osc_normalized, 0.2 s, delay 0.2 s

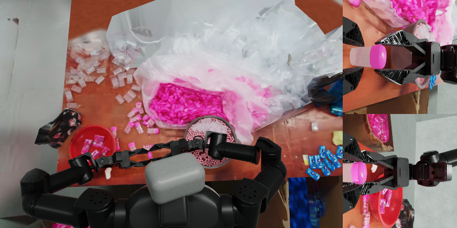R 245 104 147, -13 96 -25, 99 14 0, 38. L 243 116 107, 13 -91 -39, -99 -15 0, 34. Camera 76 1 1373, 30 -1 -95, -4 -100 0

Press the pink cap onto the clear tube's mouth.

[-0.001, 0.002, 0.022, 0.000, 0.000, 0.000, 1.00, 0.000, 0.000, 0.000, 0.000, 0.000, 0.000, 1.00]
